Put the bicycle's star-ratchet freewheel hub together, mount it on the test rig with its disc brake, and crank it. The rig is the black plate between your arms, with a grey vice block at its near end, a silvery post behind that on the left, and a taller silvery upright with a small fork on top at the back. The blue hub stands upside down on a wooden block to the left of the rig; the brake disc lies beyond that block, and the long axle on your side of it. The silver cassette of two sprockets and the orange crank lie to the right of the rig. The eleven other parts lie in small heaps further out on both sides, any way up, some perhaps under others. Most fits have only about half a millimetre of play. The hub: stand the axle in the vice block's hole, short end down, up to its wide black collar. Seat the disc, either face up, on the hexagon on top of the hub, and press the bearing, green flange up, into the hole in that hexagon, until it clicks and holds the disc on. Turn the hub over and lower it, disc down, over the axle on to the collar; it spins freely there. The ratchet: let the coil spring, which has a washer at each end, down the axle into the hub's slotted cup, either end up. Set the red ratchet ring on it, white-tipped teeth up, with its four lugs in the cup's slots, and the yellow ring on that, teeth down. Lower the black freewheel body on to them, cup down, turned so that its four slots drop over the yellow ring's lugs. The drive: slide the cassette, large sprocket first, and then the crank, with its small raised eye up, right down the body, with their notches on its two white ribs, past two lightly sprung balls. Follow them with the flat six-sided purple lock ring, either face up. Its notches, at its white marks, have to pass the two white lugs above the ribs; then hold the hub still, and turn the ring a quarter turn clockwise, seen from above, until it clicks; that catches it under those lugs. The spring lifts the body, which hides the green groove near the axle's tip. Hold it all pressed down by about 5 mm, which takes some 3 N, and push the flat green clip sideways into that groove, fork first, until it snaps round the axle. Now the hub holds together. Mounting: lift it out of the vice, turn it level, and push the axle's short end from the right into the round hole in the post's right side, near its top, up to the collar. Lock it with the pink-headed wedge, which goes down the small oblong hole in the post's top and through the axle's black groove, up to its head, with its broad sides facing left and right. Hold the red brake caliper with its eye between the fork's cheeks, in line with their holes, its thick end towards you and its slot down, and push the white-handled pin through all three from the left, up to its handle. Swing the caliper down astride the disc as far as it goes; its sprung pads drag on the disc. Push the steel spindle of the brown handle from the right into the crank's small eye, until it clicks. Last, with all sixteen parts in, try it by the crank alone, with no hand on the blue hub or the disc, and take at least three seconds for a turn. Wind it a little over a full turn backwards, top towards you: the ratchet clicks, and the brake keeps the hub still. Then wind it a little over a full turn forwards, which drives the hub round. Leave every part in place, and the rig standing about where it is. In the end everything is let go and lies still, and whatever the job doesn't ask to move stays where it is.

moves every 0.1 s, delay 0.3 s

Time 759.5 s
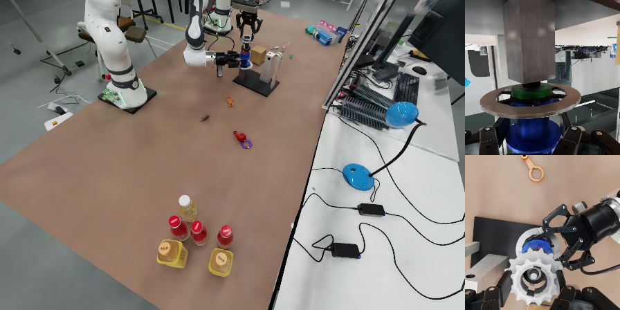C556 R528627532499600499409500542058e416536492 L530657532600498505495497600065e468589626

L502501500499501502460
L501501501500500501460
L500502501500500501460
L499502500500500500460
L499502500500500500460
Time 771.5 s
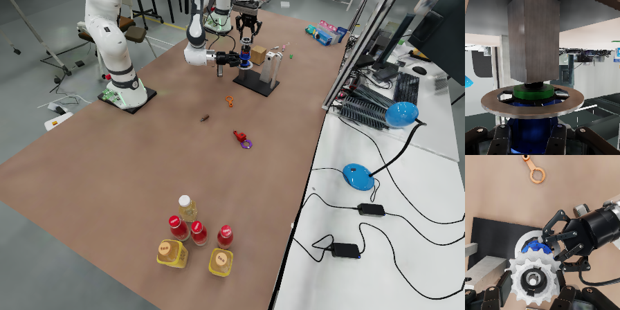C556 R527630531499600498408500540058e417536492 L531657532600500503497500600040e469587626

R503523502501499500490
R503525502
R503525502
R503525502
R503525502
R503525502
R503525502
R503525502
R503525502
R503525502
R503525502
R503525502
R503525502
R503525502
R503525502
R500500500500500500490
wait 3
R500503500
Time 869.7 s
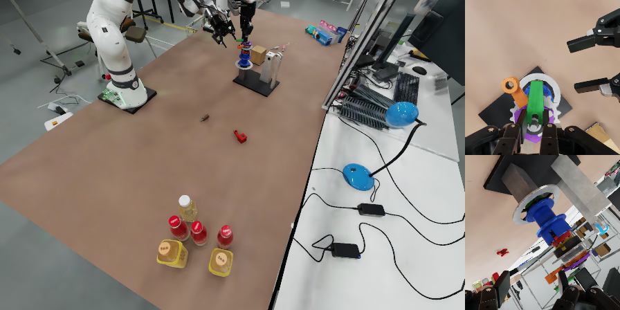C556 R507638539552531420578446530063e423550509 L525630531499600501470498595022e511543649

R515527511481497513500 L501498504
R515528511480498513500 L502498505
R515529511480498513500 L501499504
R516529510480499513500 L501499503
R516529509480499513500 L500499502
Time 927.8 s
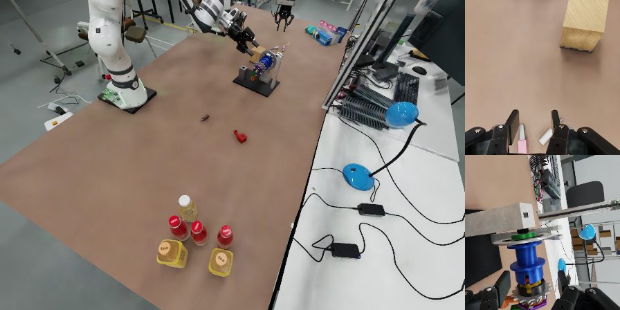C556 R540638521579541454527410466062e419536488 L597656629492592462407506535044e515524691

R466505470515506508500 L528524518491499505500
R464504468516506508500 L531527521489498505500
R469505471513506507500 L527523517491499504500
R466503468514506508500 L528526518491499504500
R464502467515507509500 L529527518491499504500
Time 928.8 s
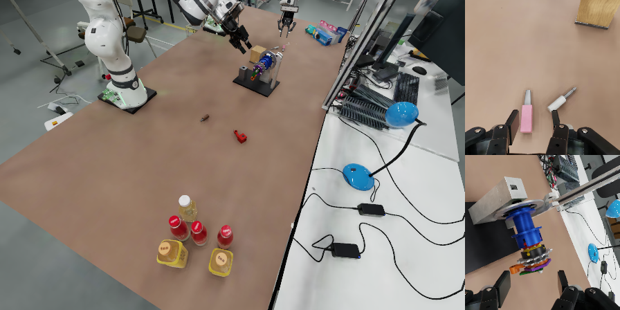C556 R528632509569563465535429439062e400525478 L611673647488582445404503526044e535533689

R457494463519509512500 L512510493496501501500
R462499469516508511500 L511503494497501500500
R463496467516508510500 L510501495497501500500
R463497469515508510500 L509500495497501500500
R464499472515508510500 L507502497
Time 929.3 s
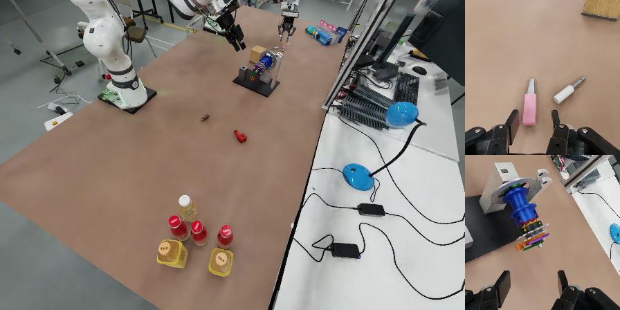C556 R519626499558578475538447424062e386521474 L613681649486580441403501525044e543539688

R470501479512506507500 L505503499
R472503482510506507500 L502503500
R473506484509506507500 L501502500
R474507484508506508500
R476507484507506508500
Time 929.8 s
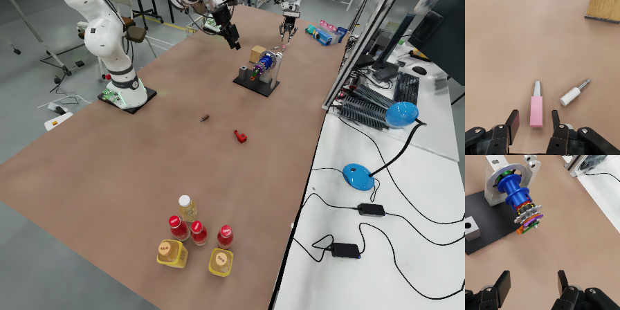C556 R511621491550585484537463415063e375520470 L616681647485578440403502526044e544540688

R478507485507506507500 L499498500
R479507486507505507500 L499498500
R479508487506505507500 L498499500
R479508487506505507500 L498499500
R480508489506505506500 L498499500
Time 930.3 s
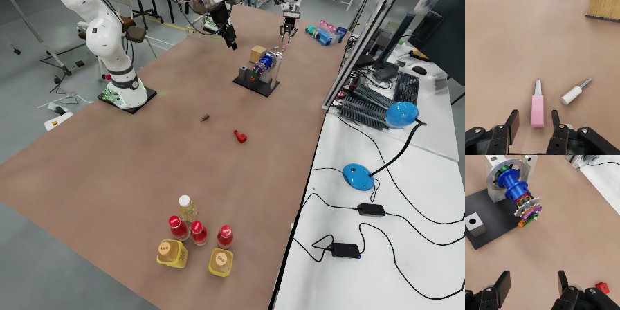C556 R507619488545588489535470411063e370520467 L616682647485578439403502526044e545541688

R482510492505504505500 L498499500
R484511493504504505500 L498499500
R485512494503504504500 L498499500
R486512495503504504500 L498499500
R486512495503504504500 L498499500
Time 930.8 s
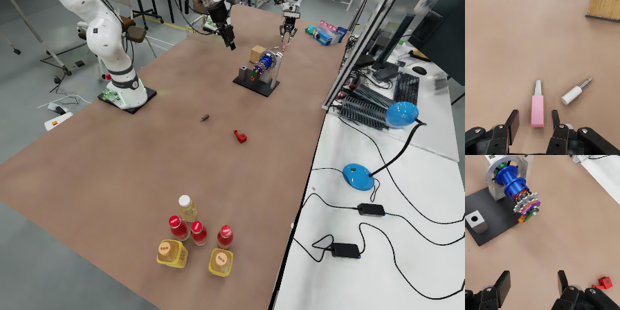C556 R505617485543590491535475410063e368520466 L616682647485578439403502526044e545541688

R488510495502503503500 L498499500
R492506496502502502500 L498499500
R496502498 L498499500
L499499500
hold
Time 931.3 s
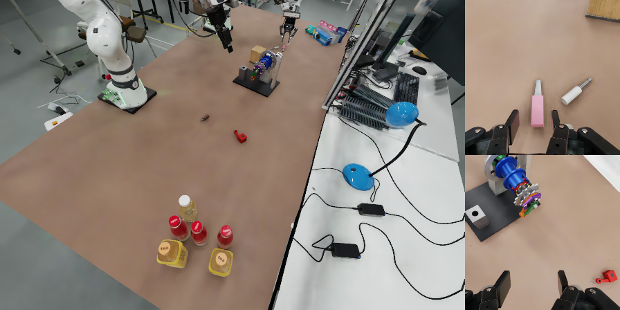C556 R502620484540591492533478408063e367520465 L616682647485578439403502526044e545541688

hold
hold
hold
hold
L499505495501499499500
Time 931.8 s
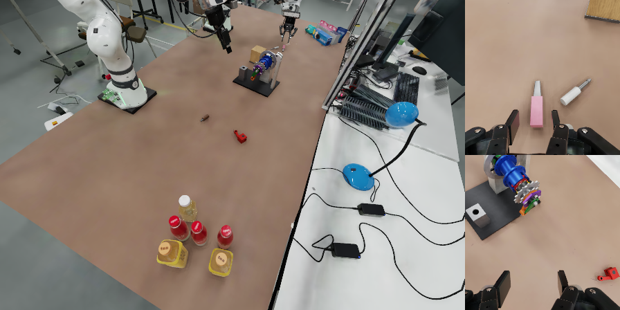C556 R501620484539592493532479408063e366520465 L616681647485578439403502526044e545541688

L498510489502498499500
L498514487502498499500
L498517487503499499500
L500518490
L502518493
L503518495
L504518496
L505516497
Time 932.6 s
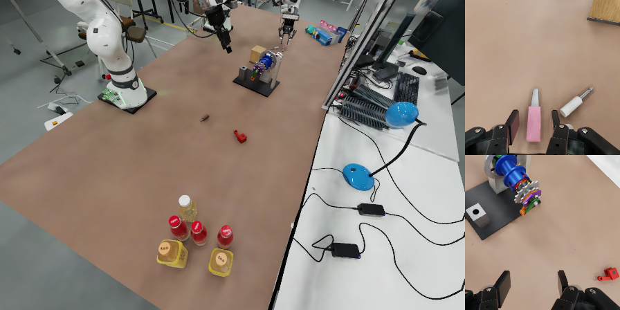C556 R501620484539592493532479408063e366520465 L614683642486578440403502525044e545541686

L505516496
L506516495
L507514496
L507512497
L508511499
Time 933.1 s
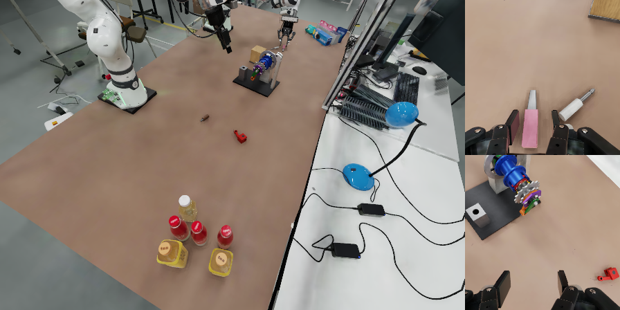C556 R501620484539592493532479408063e366520465 L612686641486579440403501524044e546542685

L509510499
L509510499501500498460
L509510499501500498460
L508509499501500499460
L506507499501500500470
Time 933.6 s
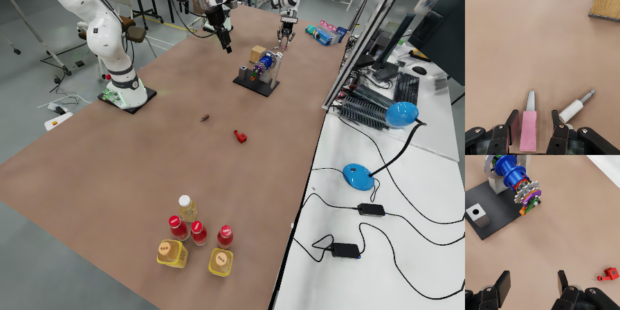C556 R501620484539592493532479408063e367520465 L612687640486579440403502524042e546543685

L504504499500500500480
L501503500500500500482
L500503501500499500483
L499503501500500500483
L499503502
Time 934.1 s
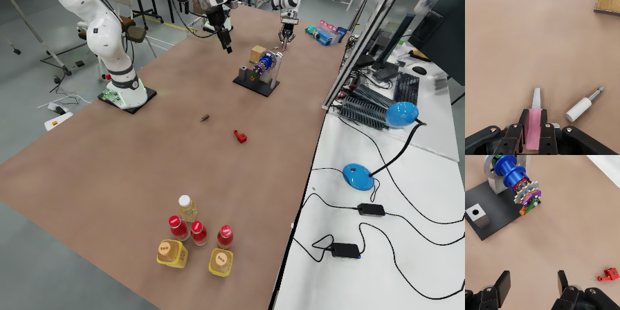C556 R502620484539592493532479408063e367520465 L614689640487579440403503525018e547544684

L499503502
L499503502
L499503502
L499503502
L499503502
L499503502
L499503502
L499503502
L499503502
L499503502
L499503502
L499503502
L499503502
L499503502
L499503502
L499503502
L498487500501498502490
L497471498501496504490
L493463490502490509490
L489455483503485514490
L483454475503482517490
L477457472503481519490
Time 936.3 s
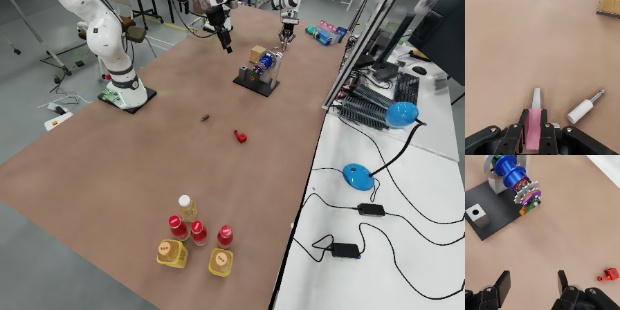C556 R502620484539592493532479408063e367520465 L615688639488579440402501522018e547544684

L472461471503480520490
L470465472504480521490
L470466473504480521490
L470466473504480521490
L471466473504479521490
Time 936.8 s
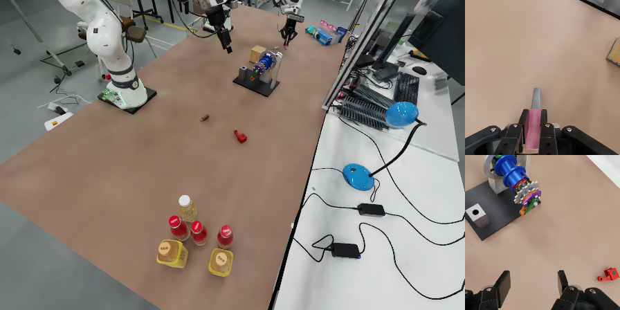C556 R502620484539592493532479408063e367520465 L613678627486579440402482499018e541539682

L471466473505479521490
L471466473505480521490
L471466473505480520490
L472466473505480520490
L472466473505480520490
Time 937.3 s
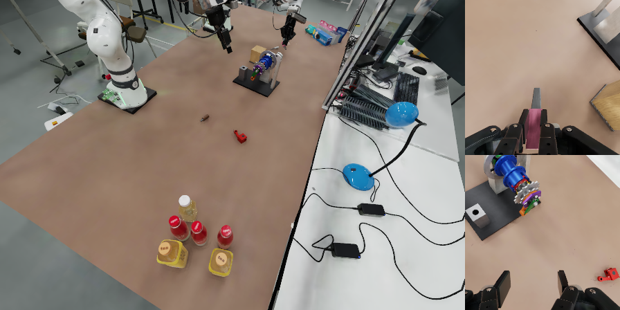C556 R502620484539592493532479408063e367520465 L606671614483578440413459472018e536537679

L473467473506480520490
L474467473506480520490
L476467472506480520490
L478467471506479520490
L479467471506480520490
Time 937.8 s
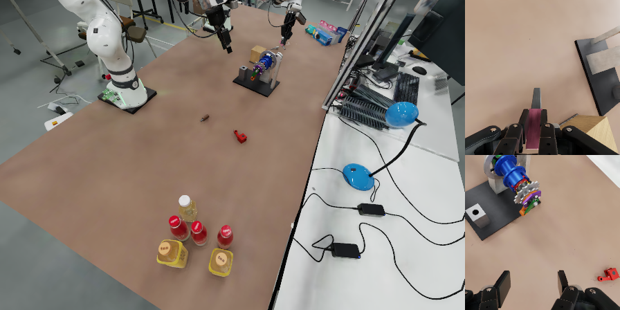C556 R502620484539592493532479408063e367520465 L599664601479577439435443450018e531534677

L479468471507480519490
L479468471507480519490
L480468471507480519490
L480468471507480519490
L481468471507480519490
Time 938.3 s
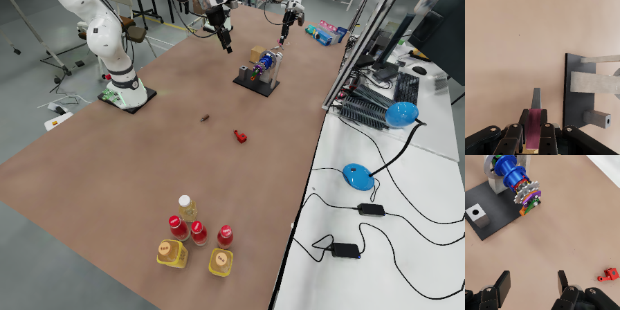C556 R502620484539592493532479408063e367520465 L592657588476576439466435432018e527533675

L481468471508480519490
L481468471508481519490
L482468471508481519490
L482468471508481519490
L482468471508481519490
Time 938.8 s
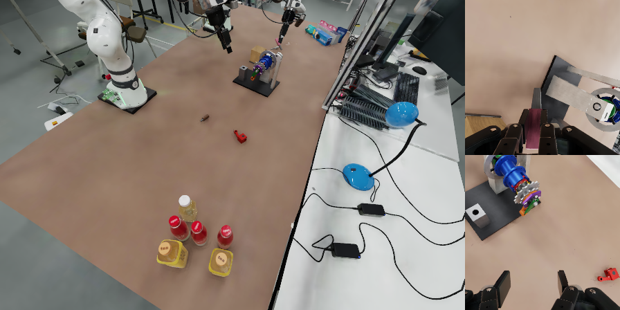C556 R502620484539592493532479408063e367520465 L585651575473575439501437423018e524533672

L482469471508481520490
L482470471509481520490
L482471471509482520490
L483473471509482520490
L484474471509483519490
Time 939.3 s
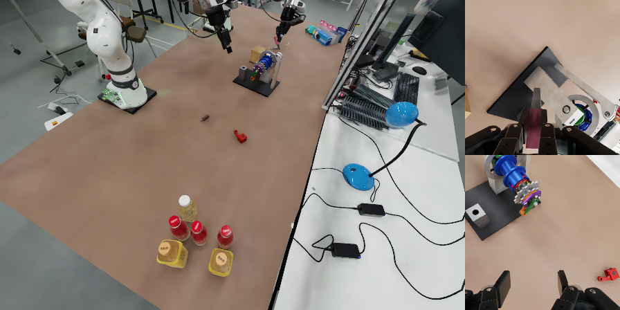C556 R502620484539592493532479408063e367520465 L579643561471573438535448422018e522533670

L486476473508484518490
L487477475508486517490
L489478478508487515490
L490479480508488514490
L490479482507489513490
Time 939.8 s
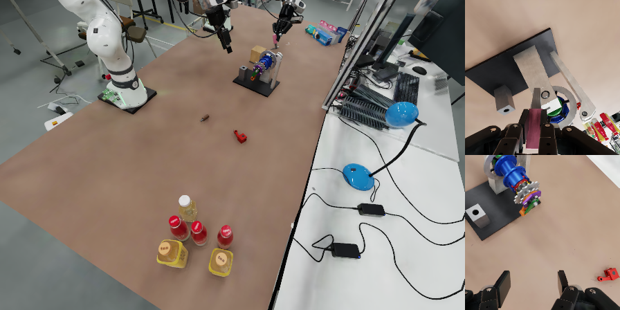C556 R502620484539592493532479408063e367520465 L572636549469572438563467430018e520534667

L490479482507489513490
L490481482507490513490
L491482482507490512490
L494485488506493509490
L495491490505494508490
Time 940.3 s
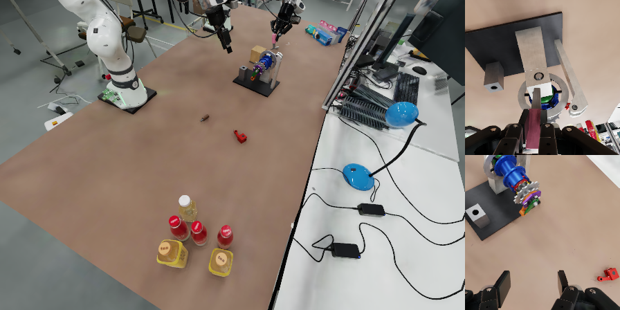C556 R502620484539592493532479408063e367520465 L568631540467571438578484439018e520535663

L495495493505494508490
L496496494505494508490
L497497497504496506490
L499497499502498503490
L500497501
